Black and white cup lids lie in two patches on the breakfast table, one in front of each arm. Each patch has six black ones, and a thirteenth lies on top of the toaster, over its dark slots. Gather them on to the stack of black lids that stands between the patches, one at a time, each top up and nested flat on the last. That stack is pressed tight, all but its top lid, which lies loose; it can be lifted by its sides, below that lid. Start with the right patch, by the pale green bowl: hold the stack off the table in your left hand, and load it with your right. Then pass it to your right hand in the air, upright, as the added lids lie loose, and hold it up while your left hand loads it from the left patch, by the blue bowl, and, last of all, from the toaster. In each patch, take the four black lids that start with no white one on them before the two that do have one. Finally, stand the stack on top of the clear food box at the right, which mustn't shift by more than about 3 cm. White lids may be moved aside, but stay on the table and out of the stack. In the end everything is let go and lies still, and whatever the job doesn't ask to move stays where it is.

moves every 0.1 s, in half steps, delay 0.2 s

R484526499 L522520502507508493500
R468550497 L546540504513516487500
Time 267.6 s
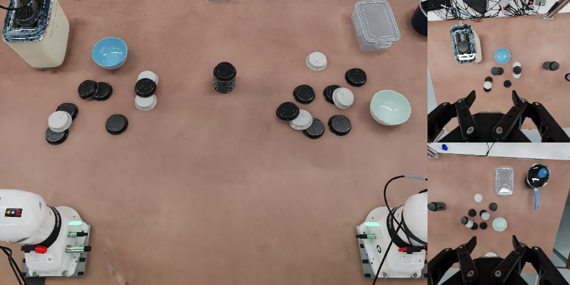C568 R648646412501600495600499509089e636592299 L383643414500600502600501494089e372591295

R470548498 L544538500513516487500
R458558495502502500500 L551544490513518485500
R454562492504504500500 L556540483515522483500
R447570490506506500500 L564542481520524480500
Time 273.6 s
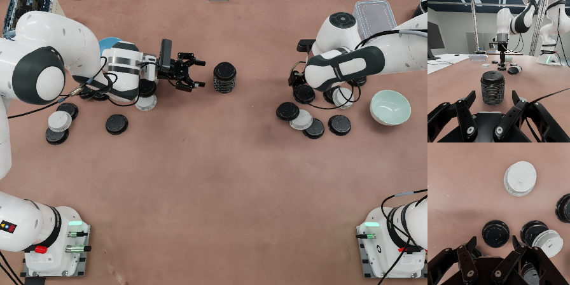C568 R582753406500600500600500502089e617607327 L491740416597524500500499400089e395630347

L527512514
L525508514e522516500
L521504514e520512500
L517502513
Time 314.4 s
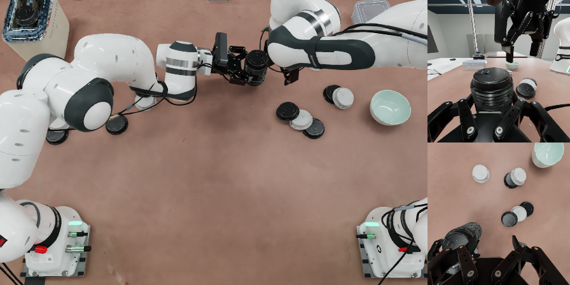C568 R550719398511599494546490412089e609602314 L537734419597523502502501400084e417646343

R536572453499532488500
R527580464499534488500
R518582475499532490500
R509566485499524492500
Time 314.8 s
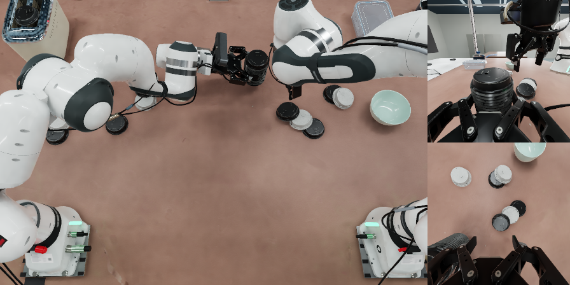C568 R557728390516598492532487406089e609601313 L537734419597523502502501400084e417646343

R507560491499520492500
R505552492500518494500
R504544494500516494500
R502538494500514494500
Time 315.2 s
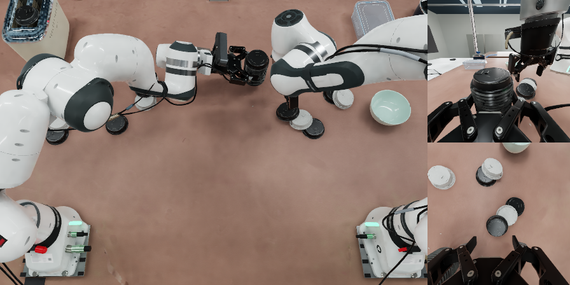C568 R559739387519598488520485403089e607604317 L537734419597523502502501400084e417646343

R502532494500512496500
R502526496500510496500
R500522498500510496500
R500520498500508496500
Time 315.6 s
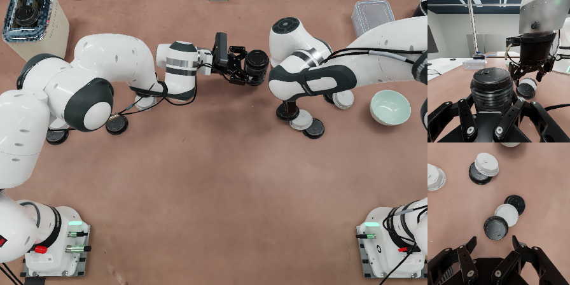C568 R560745386520597487515484402089e605606319 L537734419597523502502501400084e417646343

R500520498500508496500
R500520498502508496500
R498514500502508498500
R498510500502506498500
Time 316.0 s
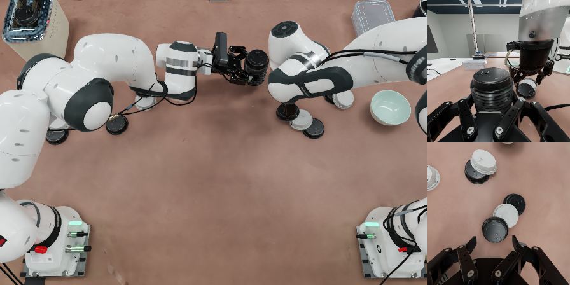C568 R560748386521597486512484402089e603607320 L537734420597523502502501400084e417646343

R498504500
hold
hold
hold
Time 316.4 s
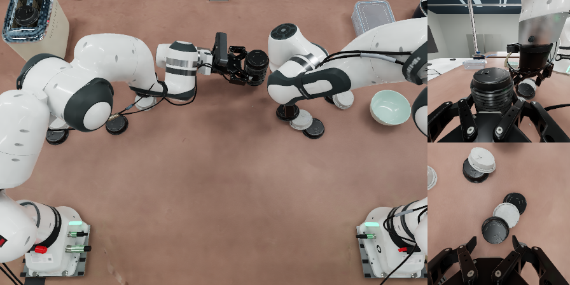C568 R560750386521597486510484402089e603608321 L537734419597523502502501400084e417646343

R510512501499514492500
R522524502495524486500
R524532500495522488500
R518536501495514490500
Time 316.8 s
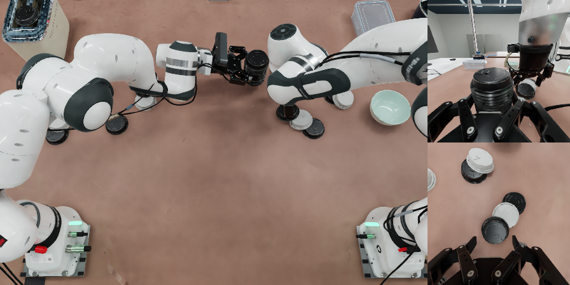C568 R560750386521597487508485402089e602608321 L537734419597523502502501400084e417646343

R508528501496506496500
R500516500
R496504502
R494498503
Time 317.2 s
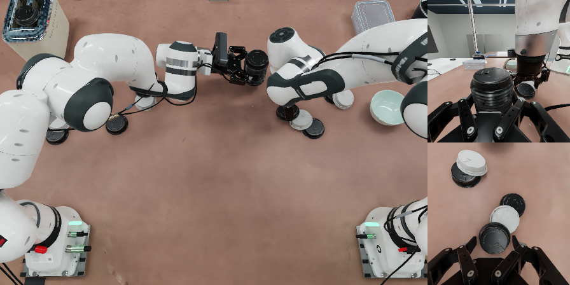C568 R564755385525595483498483401089e600611323 L537734419597523502502501400084e417646343

R494498503
R496498502
hold
hold
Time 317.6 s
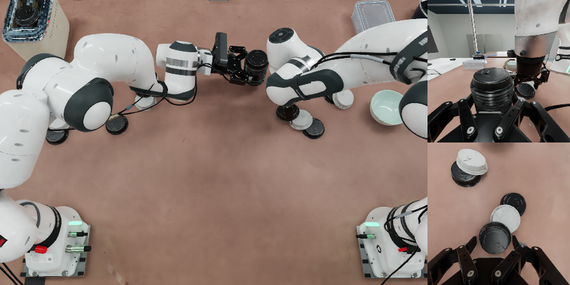C568 R564755385525595483498483401089e600611324 L537734419597523502502501400084e417646343

R500500496498500498460
R500500496498500498460
R500500498498500500460
R500502500498500500460
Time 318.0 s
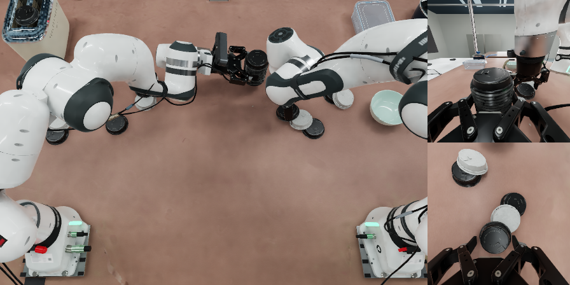C568 R564755385525595483498483401082e600611324 L537734419597523502502501400084e417646343

R500480500500500500460
R500458500500500500460
R498434502500490504490
R496412502500480506490
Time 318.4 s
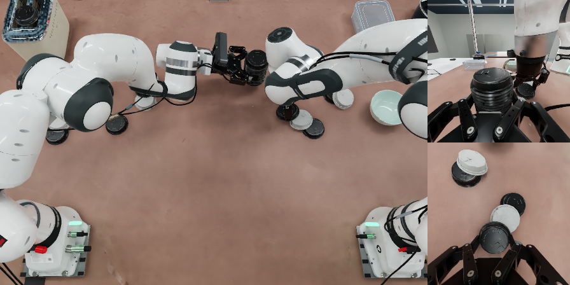C568 R564755385526595482498482402076e600611324 L537734419597523502502501400084e417646343

R494400503499464510490
R494396505499454514490
R491398509501446516490
R493404511501444514490
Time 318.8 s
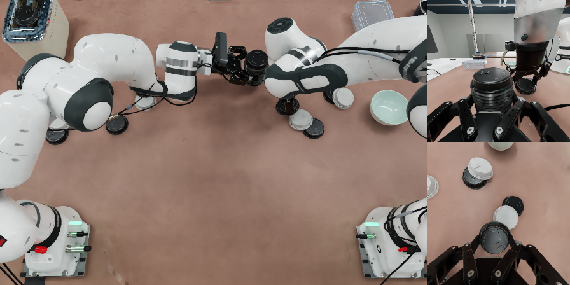C568 R562746388525596484507482402076e602608321 L537734419597523502502501400084e417646343

R493410513501442514490
R493412515501442514490
R490416519501442514490
R490416523501442514490
